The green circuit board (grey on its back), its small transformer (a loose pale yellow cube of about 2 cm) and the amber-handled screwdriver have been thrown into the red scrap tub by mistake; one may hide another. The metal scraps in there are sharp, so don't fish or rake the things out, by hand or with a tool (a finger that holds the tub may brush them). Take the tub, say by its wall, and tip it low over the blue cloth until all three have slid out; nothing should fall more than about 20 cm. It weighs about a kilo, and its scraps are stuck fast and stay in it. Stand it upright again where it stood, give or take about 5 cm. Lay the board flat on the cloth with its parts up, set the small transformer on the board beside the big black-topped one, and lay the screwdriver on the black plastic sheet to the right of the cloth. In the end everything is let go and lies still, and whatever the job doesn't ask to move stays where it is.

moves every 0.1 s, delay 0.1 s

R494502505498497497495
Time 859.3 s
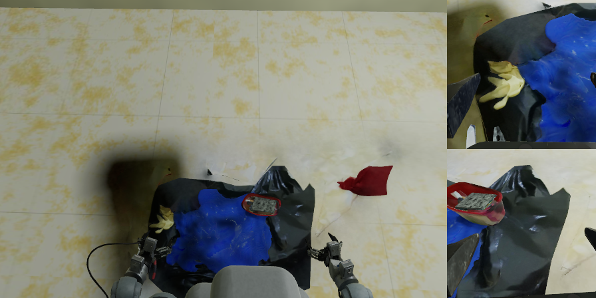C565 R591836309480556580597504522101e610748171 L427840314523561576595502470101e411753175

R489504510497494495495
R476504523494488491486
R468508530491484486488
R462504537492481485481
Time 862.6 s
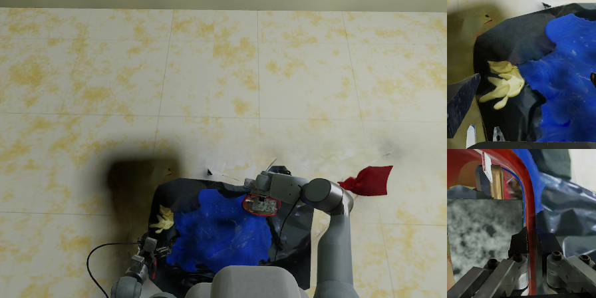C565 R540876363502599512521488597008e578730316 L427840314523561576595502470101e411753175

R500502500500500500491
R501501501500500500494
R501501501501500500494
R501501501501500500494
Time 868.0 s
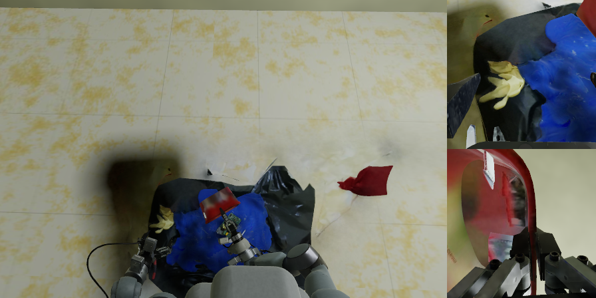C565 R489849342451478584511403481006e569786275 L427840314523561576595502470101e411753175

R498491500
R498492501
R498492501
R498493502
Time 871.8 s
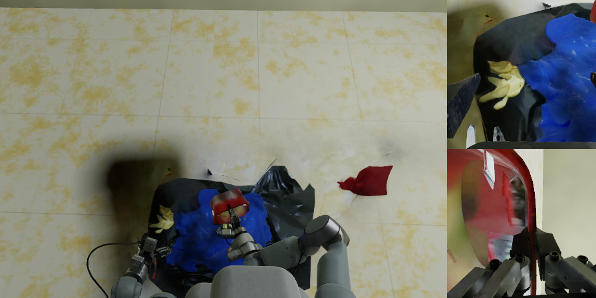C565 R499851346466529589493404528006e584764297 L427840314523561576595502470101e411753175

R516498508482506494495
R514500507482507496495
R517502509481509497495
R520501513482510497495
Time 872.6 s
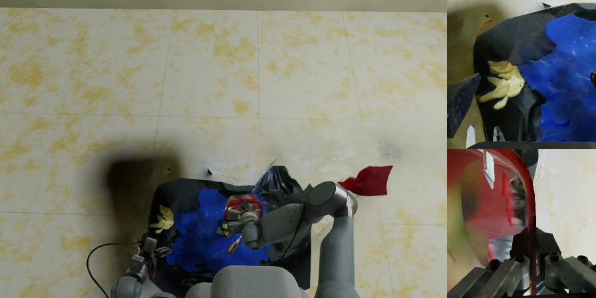C565 R515855351490577563499436577006e581730315 L427840314523561576595502470101e411753175

R527505518483513498495e496470506
R525504518483513498495e491470506
R524505519484511498495
R526508518484511499495
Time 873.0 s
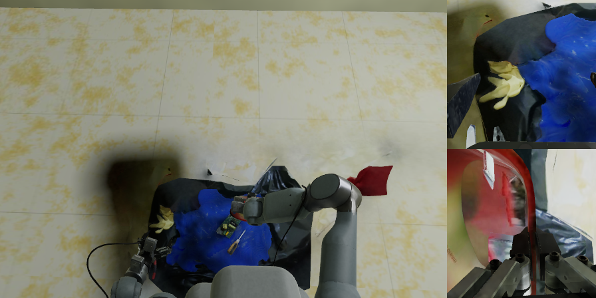C565 R525859356501591541513459590006e580720318 L427840314523561576595502470101e411753175

R526513515485509499495
R524517514487506500495e488498502
R522522513488503501495e487506502
R523524512488502501495
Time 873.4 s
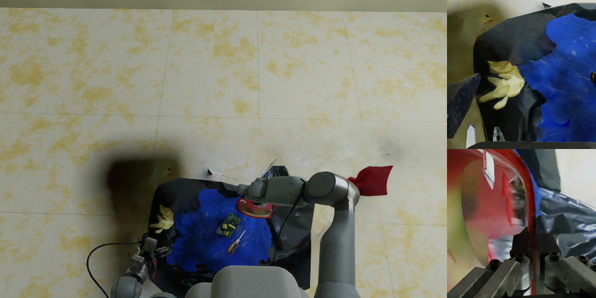C565 R534865360502598520521480596006e577718318 L427840314523561576595502470101e411753175

R518522511492502500495
R511518507496502500495
R503513501
R503512497
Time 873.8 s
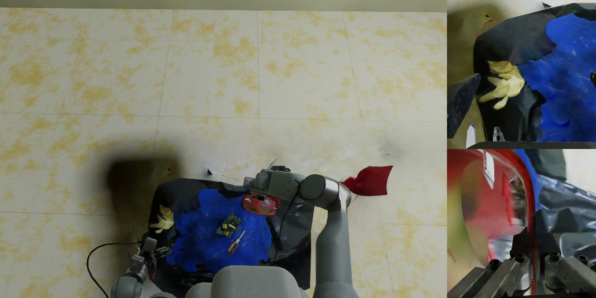C565 R539873363502599512523488597006e574724318 L427840314523561576595502470101e411753175

R502508497
R501505497e505508498
R501502498498500500521e506506498
R501501497498501501521
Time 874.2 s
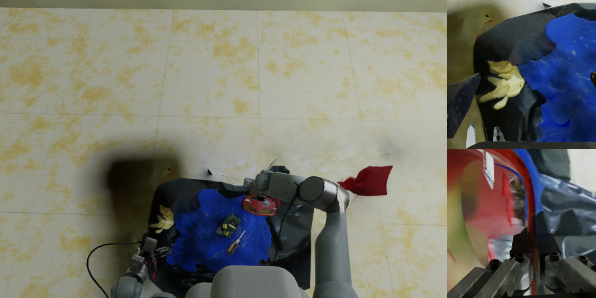C565 R539875364502599512522488597007e574727318 L427840314523561576595502470101e411753175

R502501495498501501516
R503502493498501500505
R502502493
R502503493
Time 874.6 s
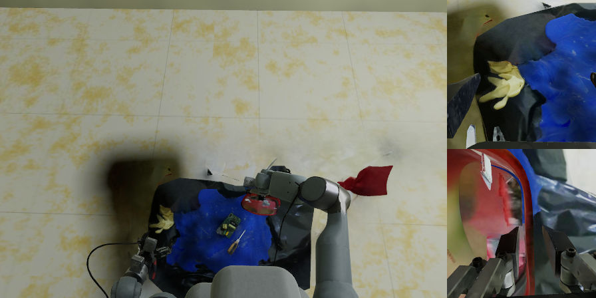C565 R539875364502599512522488597025e575727317 L427840314523561576595502470101e411753175

R502503493
R502503493
R502503494
R502503494
R502502495
R502502494
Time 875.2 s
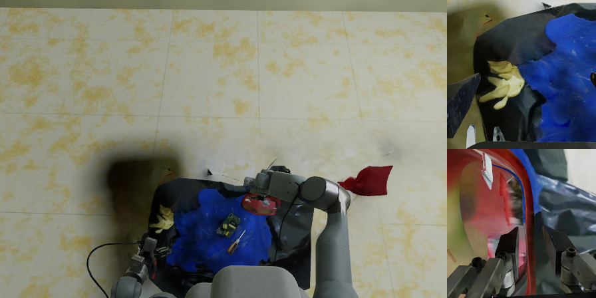C565 R539875364502599512522488597025e575727317 L427840314523561576595502470101e411753175

R502502494
R502502495
R502502496
R502502496
R502502496
R502502496
R502502496
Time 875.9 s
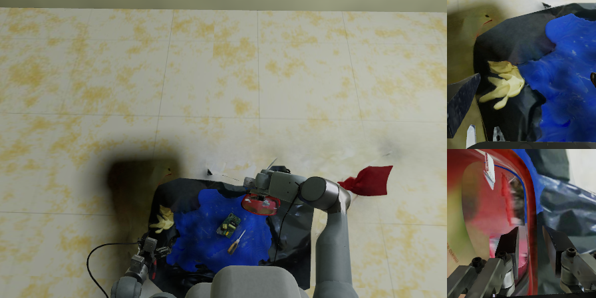C565 R539875363501599511522489597025e575727317 L427840314523561576595502470101e411753175

R502501498
R502500499
R501500499
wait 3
R501492497
R501483496
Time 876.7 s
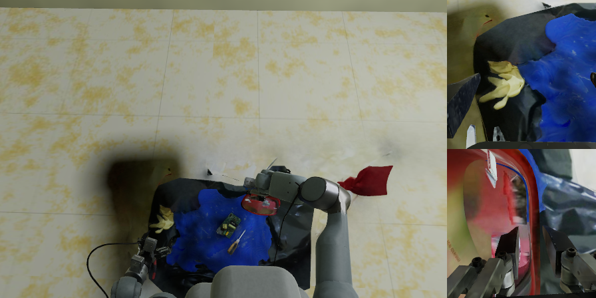C565 R540875362502599510523490597025e576726317 L427840314523561576595502470101e411753175

R496468493500499501500
R490458488500499502500
R470470474498495507500
R453486461496491511500
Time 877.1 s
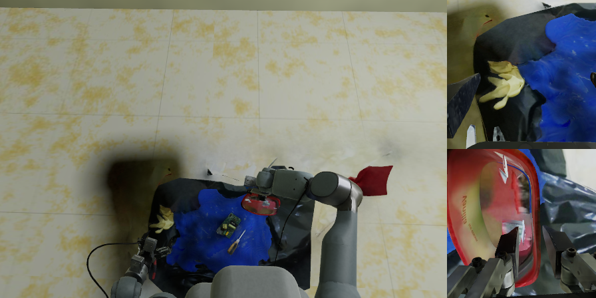C565 R537863359499599510522490597025e580717318 L427840314523561576595502470101e411753175

R447495453496489512506
R448494456497490512506
R450503458497491510506
R452512459497492509500e496526498
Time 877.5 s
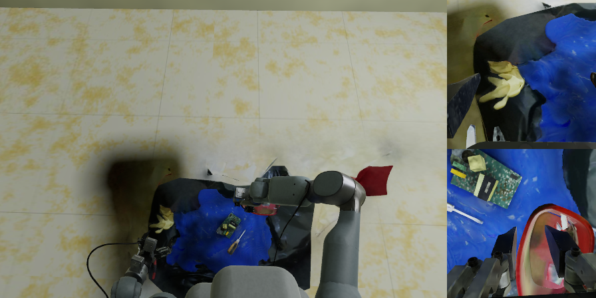C565 R516860343482598505510497599030e581716318 L427840314523561576595502470101e411753175

R457525463497494506500e492538497
R463533469498497504500
R475527481
R484517488500499502500
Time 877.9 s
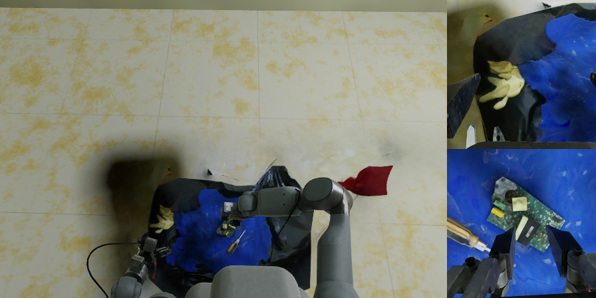C565 R500870330475597500502500600032e577728317 L427840314523561576595502470101e411753175

R493507498e501512497
R497502500e504507498
hold
hold
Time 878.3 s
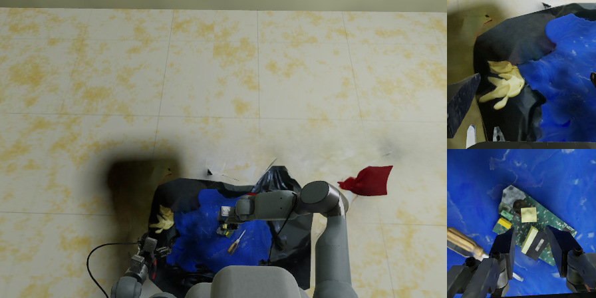C565 R497873328473596500502500600032e575733316 L427840314523561576595502470101e411753175

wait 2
R498506500
R497512500500501500500
R494521499
R493528499
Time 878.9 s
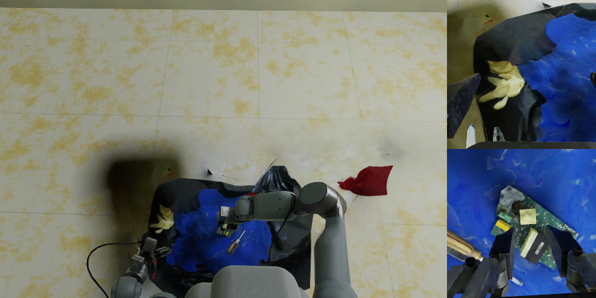C565 R496877329473596501503500600032e574736315 L427840314523561576595502470101e411753175

R495526499e495529490
R496522500e499527489
R496514501
R496508501
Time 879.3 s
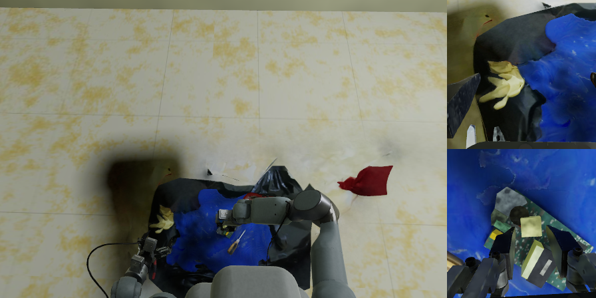C565 R495886328473596500503500600032e572745312 L427840314523561576595502470101e411753175

R496503501500501500474
R497501500500501500474
R498500500500500500483
R498499500500500500487
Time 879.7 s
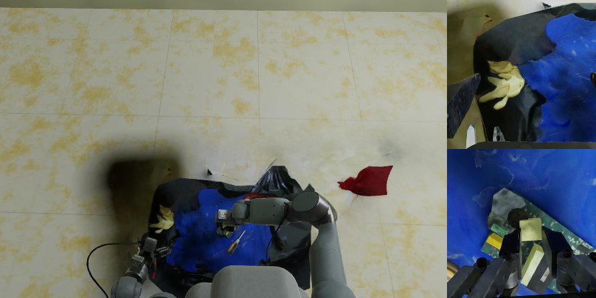C565 R494888328474596501504500600020e571747311 L427840314523561576595502470101e411753175

R499499500500500500487
R499500500500500501487
hold
hold
hold
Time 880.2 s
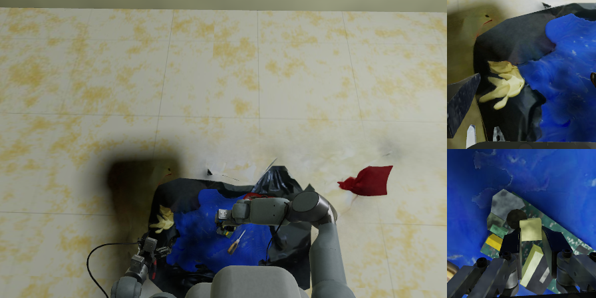C565 R494888329473596501504500600020e571747311 L427840314523561576595502470101e411753175

hold
R499494499
R500488499
R500483504501507500490
R500483507501514500490
R500489506500521500490
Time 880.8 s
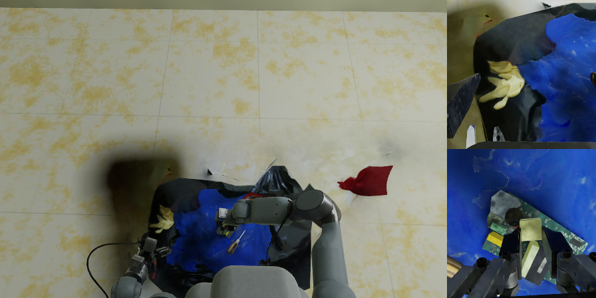C565 R495884330474596504511499599020e574746311 L427840314523561576595502470101e411753175

R500495507499527500490
R501499505499527501490
R501499507500525501490
R500499504499517500490
